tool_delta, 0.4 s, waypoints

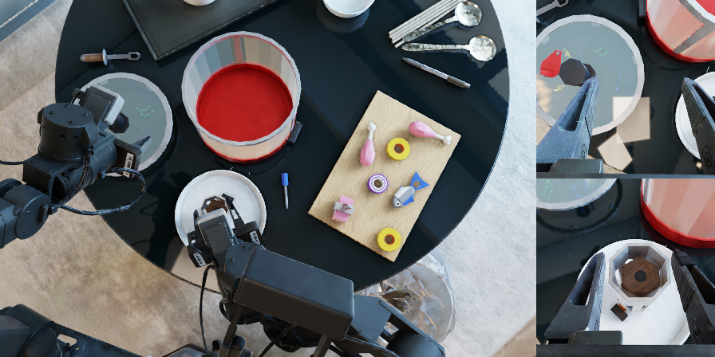R -90 823 81, -31 50 81, 94 1 35, 50. L -224 758 201, 27 76 58, 91 0 -42, 64. Camera 960, 0 99 16, 100 0 0

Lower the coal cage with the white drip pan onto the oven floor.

R501504466499497501485 L474549496500500500501
